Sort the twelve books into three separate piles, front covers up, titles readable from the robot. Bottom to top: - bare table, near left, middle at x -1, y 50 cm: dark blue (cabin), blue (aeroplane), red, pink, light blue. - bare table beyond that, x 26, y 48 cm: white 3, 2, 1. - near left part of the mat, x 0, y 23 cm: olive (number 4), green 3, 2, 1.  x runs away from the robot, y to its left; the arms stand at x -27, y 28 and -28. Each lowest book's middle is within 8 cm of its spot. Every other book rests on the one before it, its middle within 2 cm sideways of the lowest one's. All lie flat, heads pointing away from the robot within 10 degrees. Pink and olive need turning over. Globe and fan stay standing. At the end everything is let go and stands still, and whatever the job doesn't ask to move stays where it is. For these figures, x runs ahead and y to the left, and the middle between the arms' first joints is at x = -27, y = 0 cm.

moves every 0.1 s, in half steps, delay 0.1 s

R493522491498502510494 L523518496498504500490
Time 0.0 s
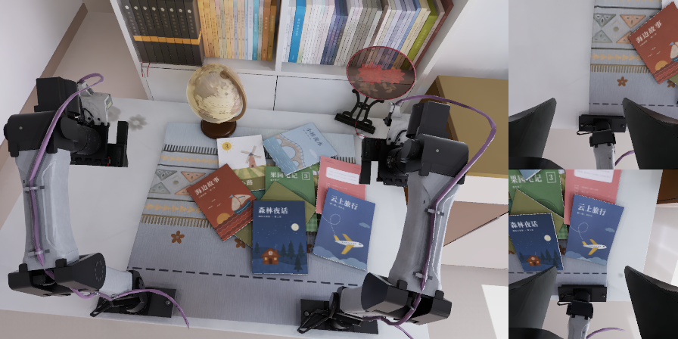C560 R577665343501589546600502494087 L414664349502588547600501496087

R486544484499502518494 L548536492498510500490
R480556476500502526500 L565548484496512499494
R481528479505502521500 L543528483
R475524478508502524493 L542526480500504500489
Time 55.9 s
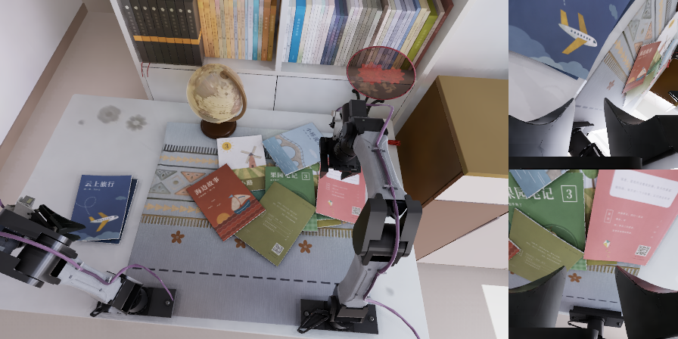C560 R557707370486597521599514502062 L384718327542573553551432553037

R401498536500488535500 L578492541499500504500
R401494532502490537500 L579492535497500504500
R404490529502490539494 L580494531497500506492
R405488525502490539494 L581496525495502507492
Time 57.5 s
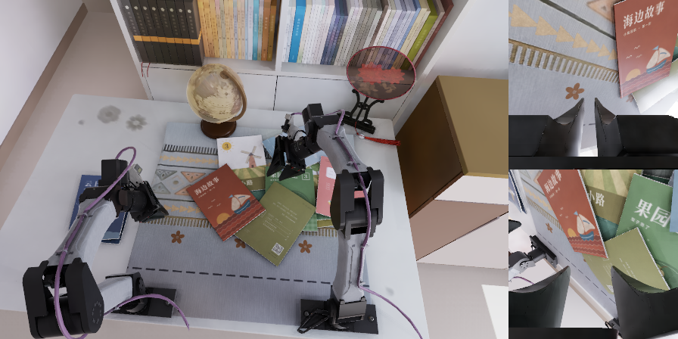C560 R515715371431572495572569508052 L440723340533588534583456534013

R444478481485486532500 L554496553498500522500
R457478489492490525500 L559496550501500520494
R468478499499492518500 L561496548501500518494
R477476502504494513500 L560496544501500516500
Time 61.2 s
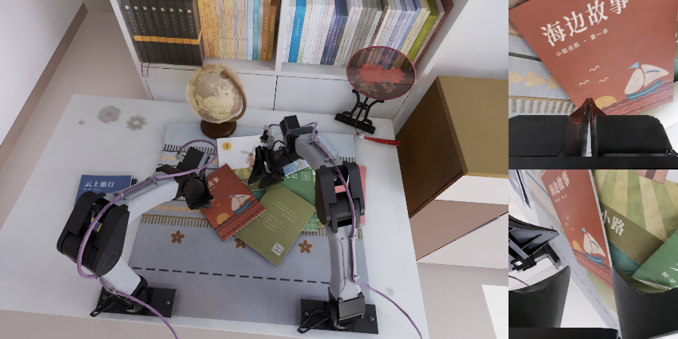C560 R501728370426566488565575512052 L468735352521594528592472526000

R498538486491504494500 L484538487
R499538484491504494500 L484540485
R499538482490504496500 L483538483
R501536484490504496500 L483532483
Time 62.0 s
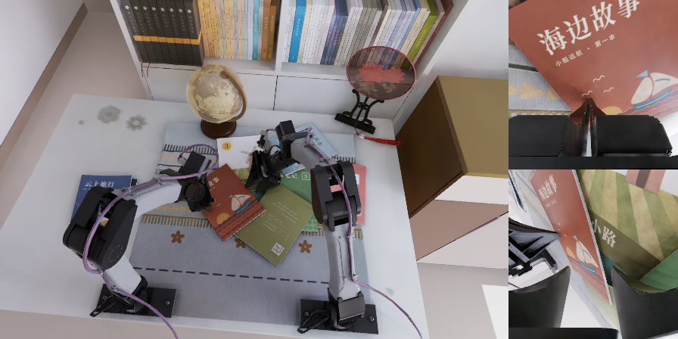C560 R499734370426566488565575512052 L468740353521593529592471526000

R505520485490504496500 L485522483
R505518485490504496500 L485522483
R504518487492502497500 L485522483
R507518485492502497500 L485524483
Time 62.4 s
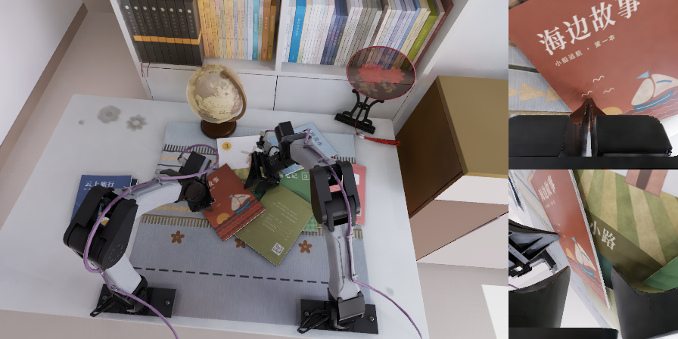C560 R499735369426566488566575510052 L468740353521593529592471526000

R504514488494502497500 L485522483
R503510492 L485522483
R503508496 L485522483
R503508496 L485522483
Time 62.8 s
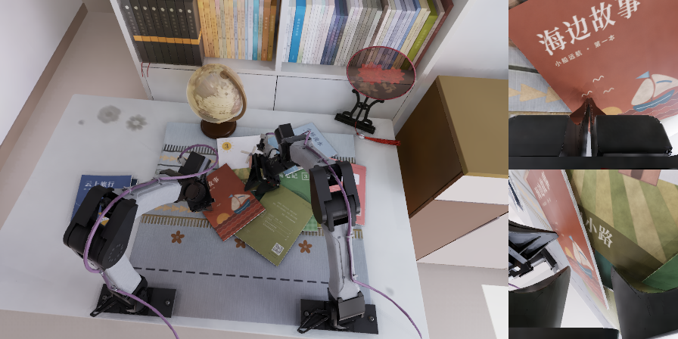C560 R499735368426566487566575508051 L468740353522593529592471525000

R503508496 L485522483
R505508497 L485522483
R493508495 L486522484
R481508493 L488522486
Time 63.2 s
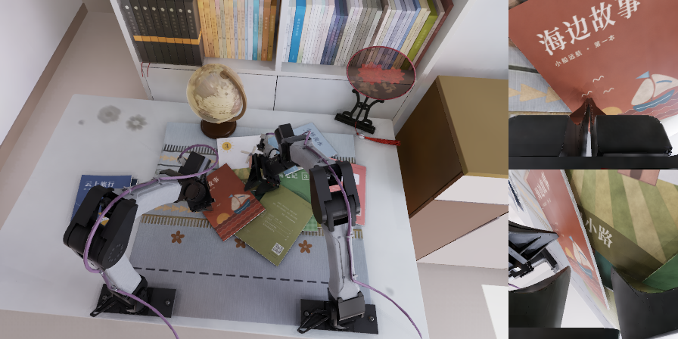C560 R499736368426566487566575507051 L468740353522593529592471525000

R465506490 L488522486
R449506488 L488522486
R457496489502496502500 L490522486
R471484489502496511500 L490522488
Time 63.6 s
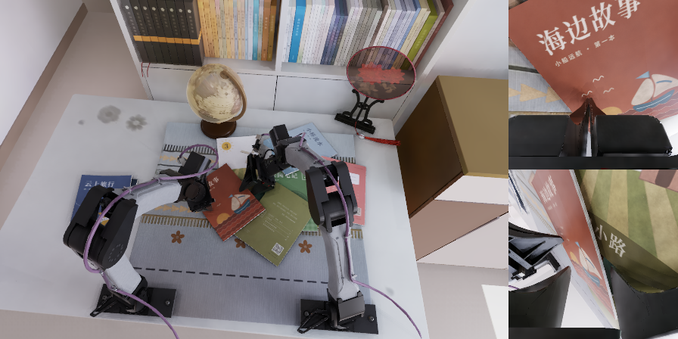C560 R493736367425565487565576508051 L468740353522593529592471525000

R485472491503496521500 L490522488
R485458491503492531500 L490522488
R487454490504492535482 L490522488
R489450492508490540482 L490522488
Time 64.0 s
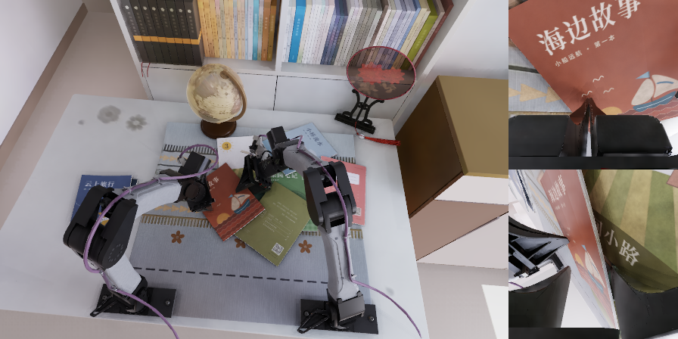C560 R491736366420558486558581510044 L468740353522593529592471525000

R489448492509490542472 L490522488
R490446496511490542482 L490522488
R494452499510492536474 L490520486
R496456499509492532484 L488516486
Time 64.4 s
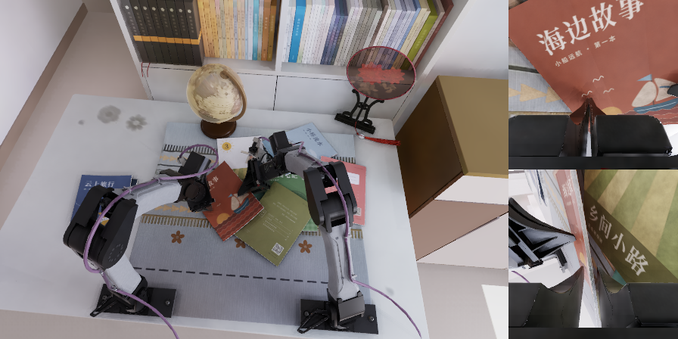C560 R490735365413547486545588514006 L468740353522593529592471525000

R496456499506492523495 L486508484
R496456499503494517495 L485500483
R496448501505496519500 L483470483495500503520
R495438503507496521496 L484438485498500502520
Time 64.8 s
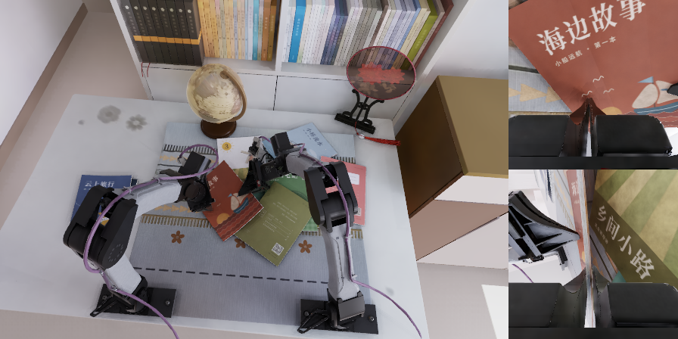C560 R490734365411542485540590518005 L468740351521594527592472526005

R498440502505496519496 L489436494502500500515
R499430504505496519496 L501418518513500496514
R501420506505498519496 L502410523513500494513
R503412509507498519496 L501404520511500496519
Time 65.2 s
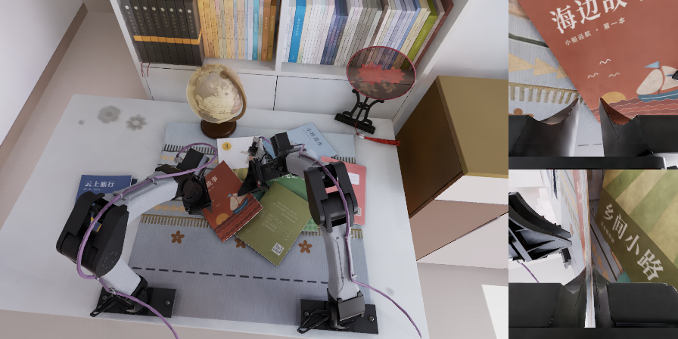C560 R489733364409539483536592517005 L466732348518596522593476527032

R504402511507498519496 L501400520513500494513
R504406513509498518496 L501424520513500494507
R509392522510500524496 L499424516513500496513
R514380527510502528496 L496420512509500497513
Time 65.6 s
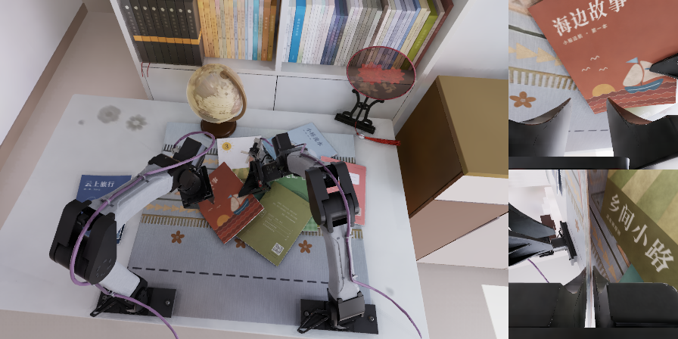C560 R490731362409537481535593512005 L466722349519596523593475527049

R519366532509502534496 L498406514511500496520
R521356532508502536496 L499398516513500494513
R512370528511502532496 L500422514513500494507
R505386521514500529496 L498450514511500496500
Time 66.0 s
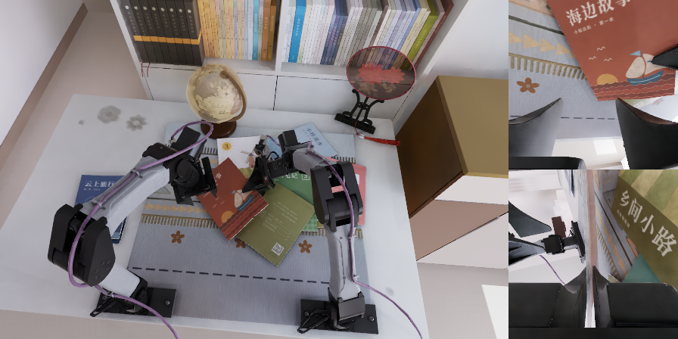C560 R494724365406529483528596507005 L467711350519595524593475527069

R499398516515498523496 L495470507509500497500
R500408514513498520496 L495476505507500497500
R500412514515498519496 L495476505509500497500
R499412516515498519496 L495476505509500497500
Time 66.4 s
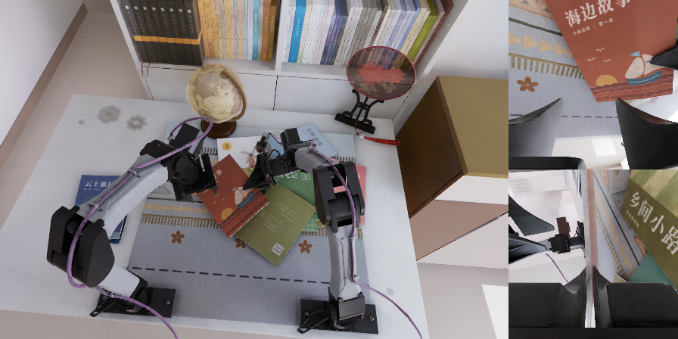C560 R494722365405527483526596507005 L466710350519595524593475527069

R500420514514498516496 L495478505507500497500
R500440510510498514496 L497482506
R502472502503498507496 L500492502
hold
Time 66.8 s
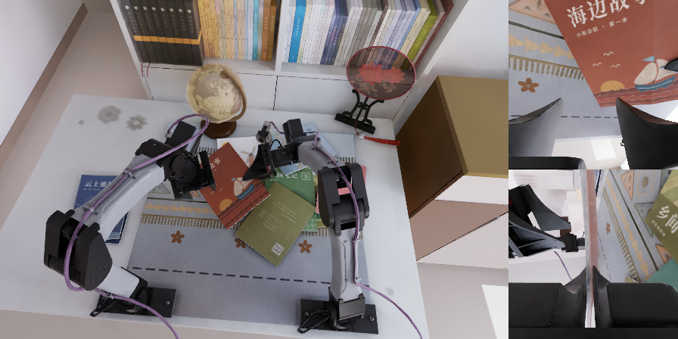C560 R493710367404521484519597513005 L466707351520594527593473526069

R500512498
R500512502
R500512502
R500512502
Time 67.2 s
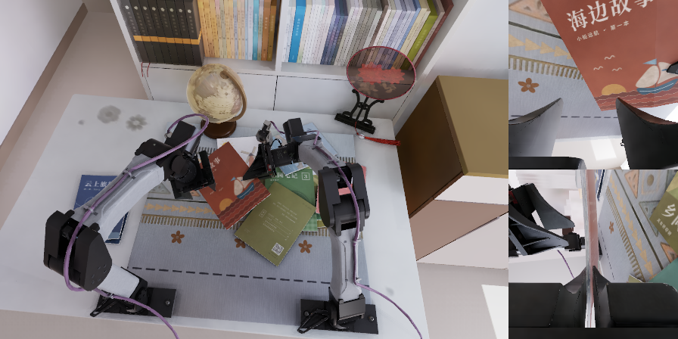C560 R494710367404521483519597513005 L466707351520594527592473526069

R500512500
R500512500
R500512500
R500512500
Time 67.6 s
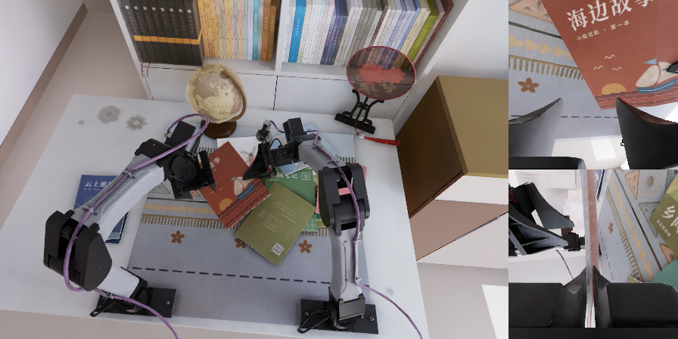C560 R494710367404521483519597514005 L466707351520594527592473526069

R500510500
R500510500
R500510500
R500508500
R500506500
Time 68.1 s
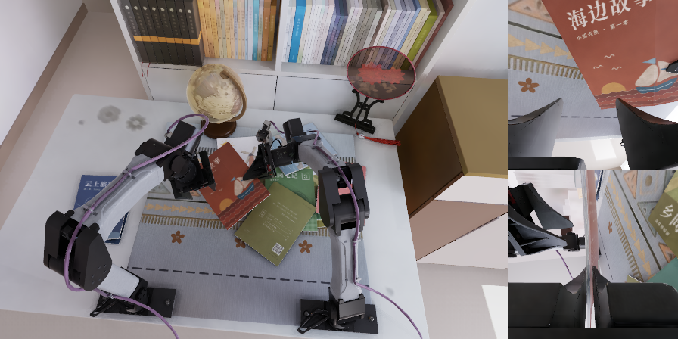C560 R494711367404521483519597513005 L466707351520594527592473526069

hold
hold
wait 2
L493480519508508501500
L485460540518514503500
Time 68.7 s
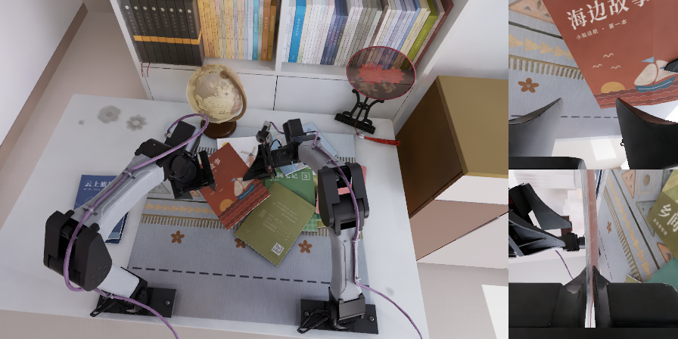C560 R494711367404522483520597513005 L466707350520594527593473526069

L483448554522516502500
L477442563526518504500
L473442565525520506500
L474450561523520508500
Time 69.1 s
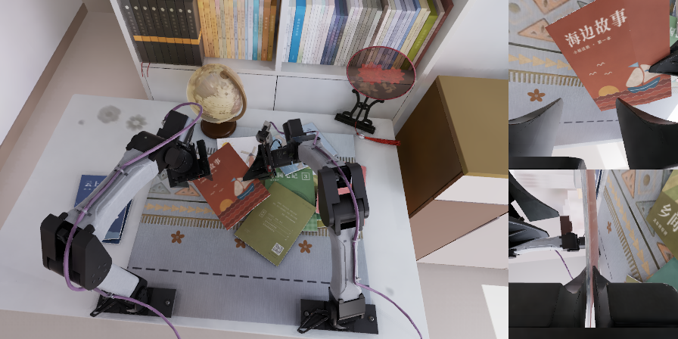C560 R494711367404522483520597513005 L463696360523589539595470513069

R470492497502498498496 L472456560520520511500
R442486493503496494496 L470464560520518513500
R423480487498496489496 L468466562520518515500
R409478477492496487496 L463464563520516515500
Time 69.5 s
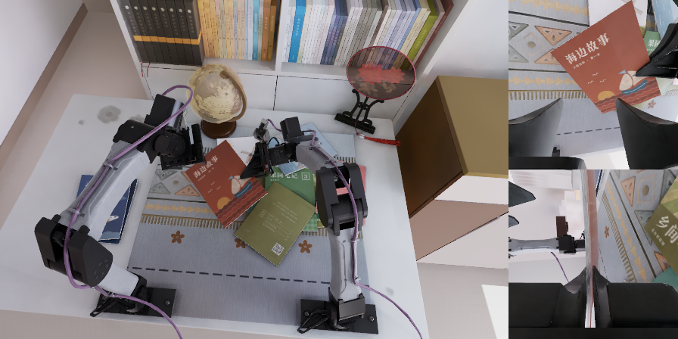C560 R488711367404523483520596517005 L459688367523585547596473503069

R408472483494500487496 L463462567521516518500
R415470488496502485496 L461464565521516520500
R416472490496508485496 L457466562519514521500
R414474496498510488496 L455464564519514521500
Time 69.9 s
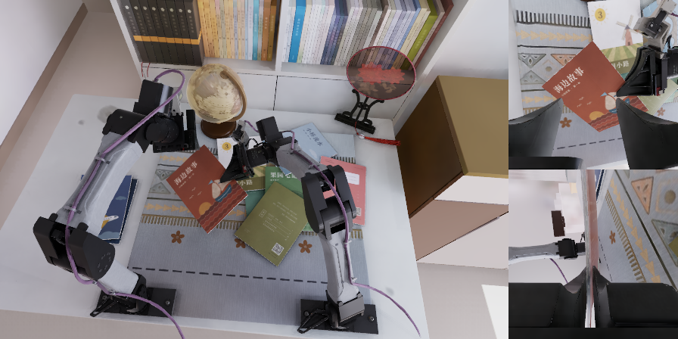C560 R473710364406528480525595518005 L454680375522580556597479492069

R412480494496512487496 L453466563519512521500
R412480496496516489496 L452466561518512523500
R409486499496518489496 L450468561518512525500
R411494500494520489496 L450468561518510525500
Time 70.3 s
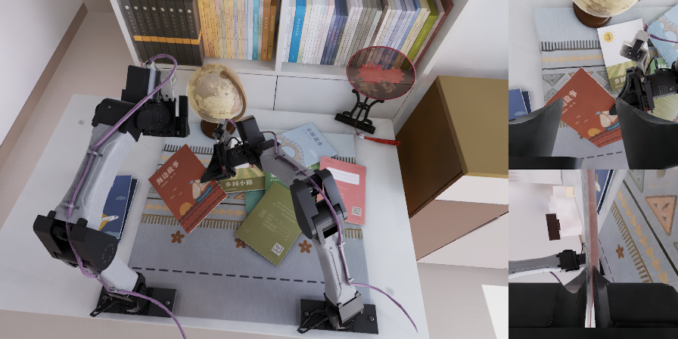C560 R459707362407532483529594519005 L448672383518574564598489484069

R410498504494524489496 L462486544511508520500
R410504506493528491496 L477500531504504513500
R410506507495530491496 L488510522501502508500
R407506509495532493496 L491512521
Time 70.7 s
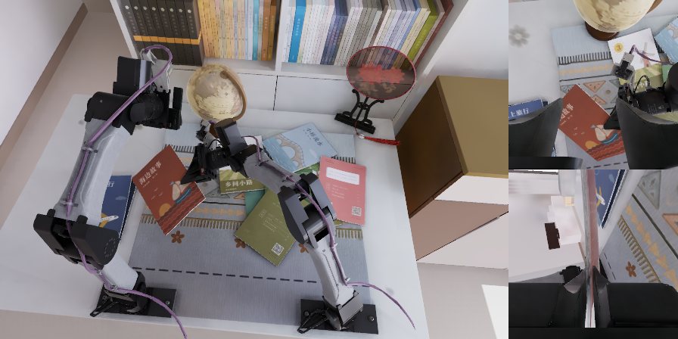C560 R445707360407535489533593516005 L444668386516572568598497480069

R407504511497536495496 L491512519
R409502511497536495496 L491512519
R409502511496540497496 L493510517
R407502513498542500496 L494504511
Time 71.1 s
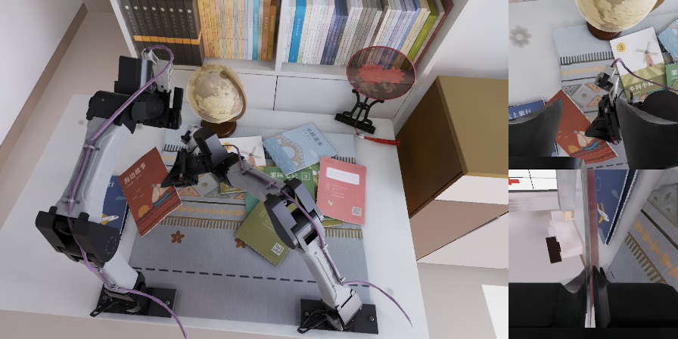C560 R430709359407537499536592511005 L443670388515573566598498480069

R409502513498542502496 L497498508
R411504510500544502496 L499494504
R411504510499546504496
R414502508501546506496
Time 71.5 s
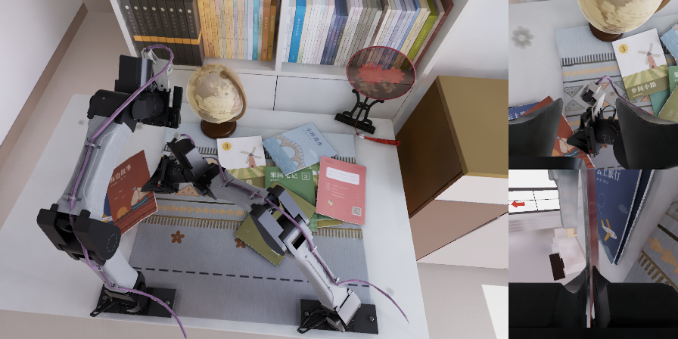C560 R416712356408537512538592506005 L443670389514572567598499481069

R416502504503548509496
R421502501502548511496
R427500500504548511496
R450494510503540509496
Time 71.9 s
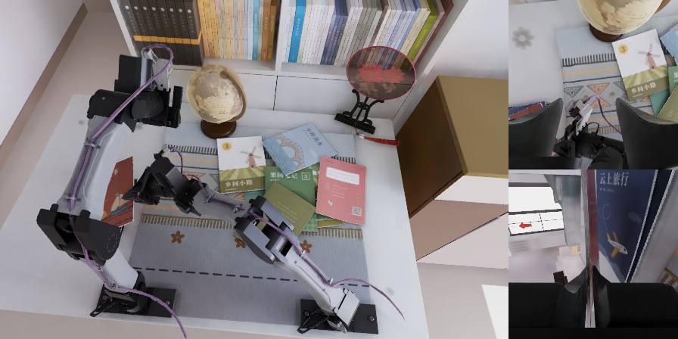C560 R402717350410535527536593501005 L443670389514572567598499481069

R462490512505538509496
R468486511504534511496
R471484516506532513496
R475486514504530511496
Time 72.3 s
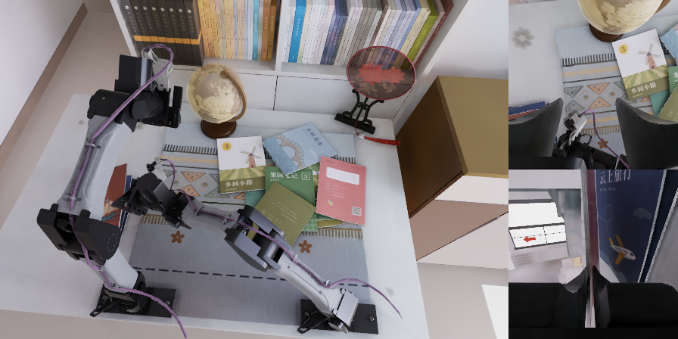C560 R397719349412533535535594499005 L443670389514573567598499481069

R476486508505526509496
R479482505505524509496
R481478507504522511496
R482476509504522511496
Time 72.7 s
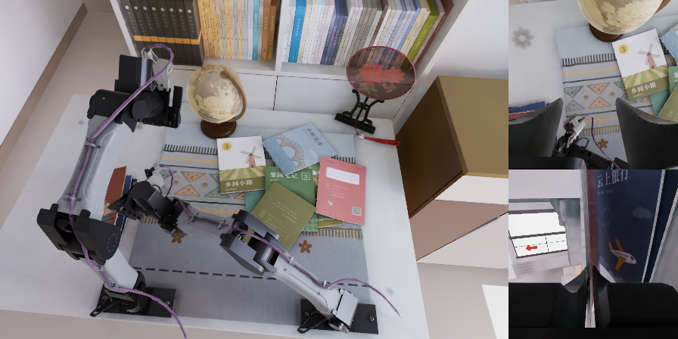C560 R394721347414532540535594498005 L443670389514573567598499481069

R482476511504520511496
R484478510504520511496
R488476510504518511496
R492476513505516509496
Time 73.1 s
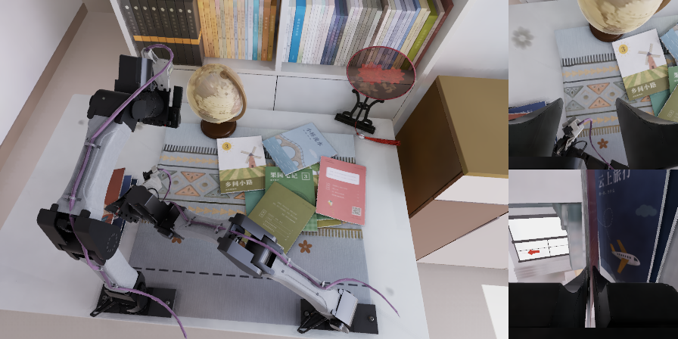C560 R393722346415531543534594497005 L443670389514573567598499481069

R493472515505514509496
R495470515505514509496
R495470515503514509496
R496472513503514509496
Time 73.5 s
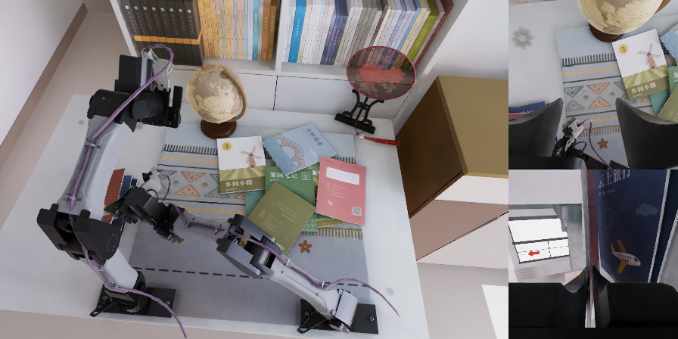C560 R392722346416531545533594497005 L443670389514573567598499481069

R496476512503512509496
R499484508501508504496
R501492504
R502494502
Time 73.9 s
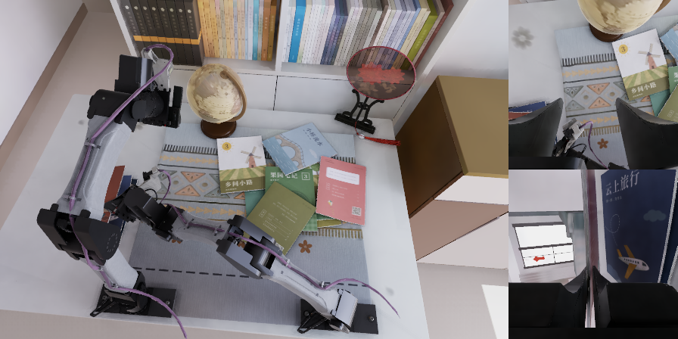C560 R392719348417528549530595497005 L443670389514572567598499481069

R500496500
R500496500
R500496498
R500496498
R500496498
R500496498
R500496498
R500496498
R500496498
R500496498
R500496498
R500496498
R500496500
hold
R500496500
R500496500
R500520500
R500544500
R502560500
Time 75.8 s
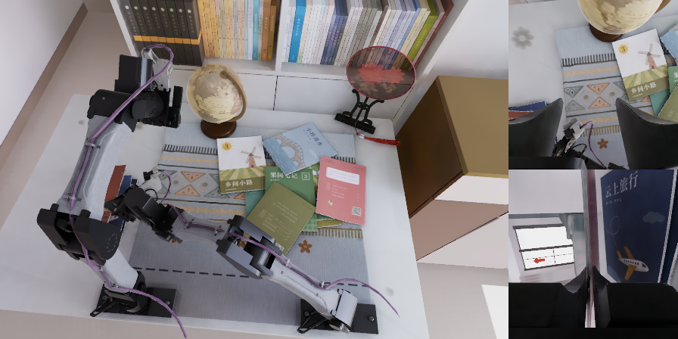C560 R391718348417525550528596498005 L443670389514572567598499481069

R504588499
R509604497494500489514
R511608496490500484508
R513596496483502481513
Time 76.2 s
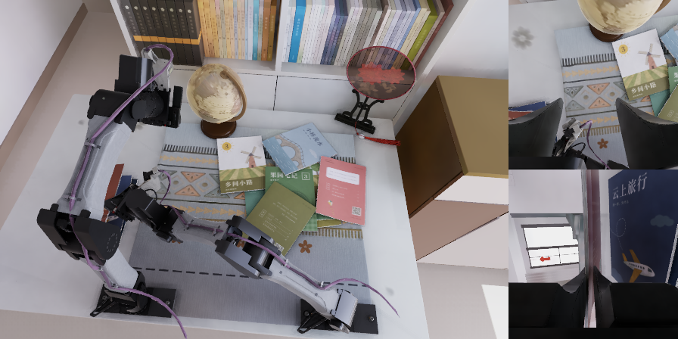C560 R391720348417523550526597499015 L443670389514572567598499481069

R512588498474502475505
R510582500468504472508
R503558505469506479505
R497546506469508479509
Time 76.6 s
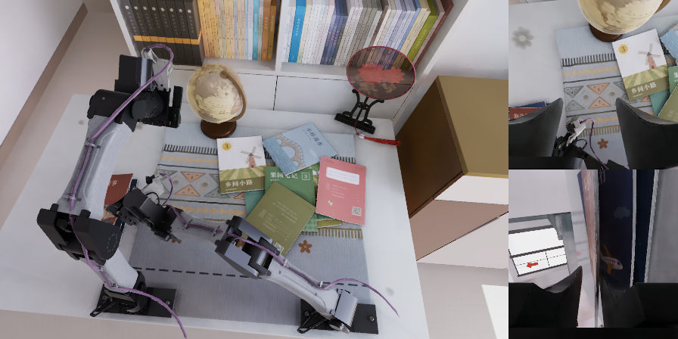C560 R393727347422542547540591485024 L443670389514572567598499481069

R497552508467508476506
R511558506475506482500
R526562504482506487500
R550566504488504488500
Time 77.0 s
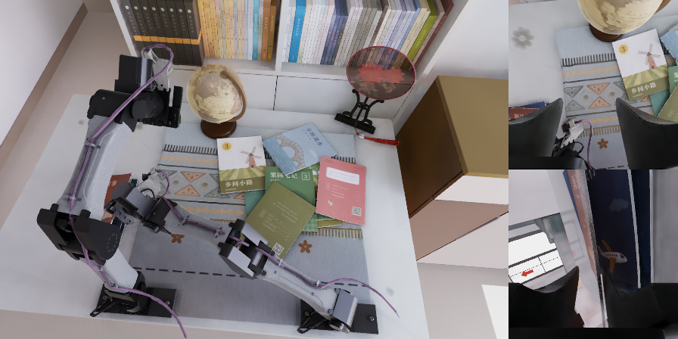C560 R392727346426553542546585474030 L443670389514572567598499481069

R568562505490504488500
R570506505492504489500
R562454506494504489500
R554424503494502487509
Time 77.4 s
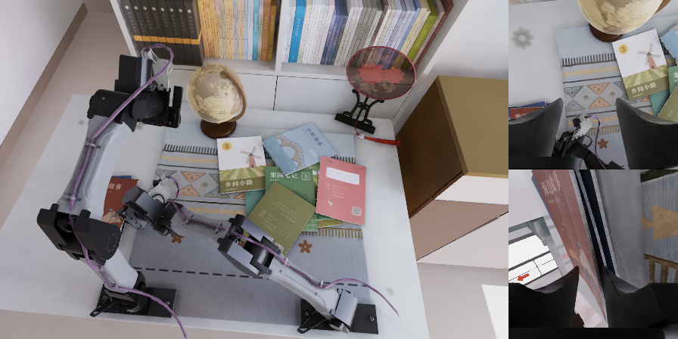C560 R401732345431560540551580469030 L443670389514572567598499481069

R547408498494502487509
R537398496492502485509
R526388500490502484500
R511414508497502495500
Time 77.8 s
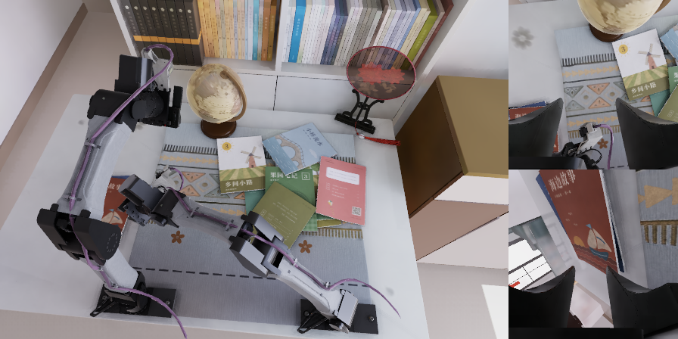C560 R408716342439571535562570464042 L443670389514572567598499481069

R497462516
R508544511495502491500
R513558508494502489500
R511556510494502489500
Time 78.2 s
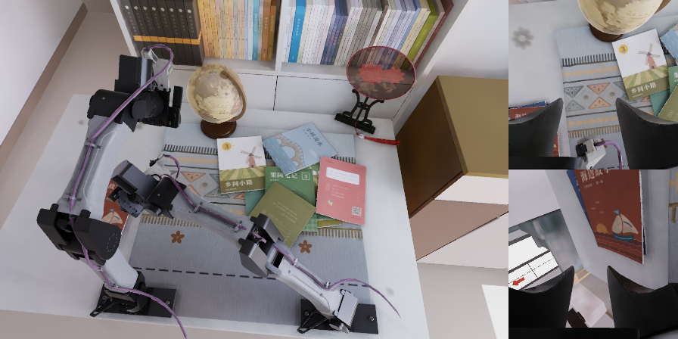C560 R406704343435566537557575466042 L443670389514572567598499481069

R511556510494502489500
R511554510496502489500
R507548507495502491500
R506536503497500493500
